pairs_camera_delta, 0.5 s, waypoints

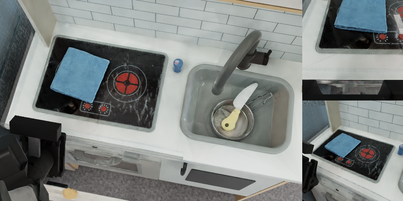R -217 113 892, 13 -47 87, 98 17 -5, 35. Camera 905, 0 -33 -95

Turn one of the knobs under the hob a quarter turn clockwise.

position x=-9 y=-3 z=+0 rotation rx=-0.8 ry=+0.5 rz=-0.3 grip=-1
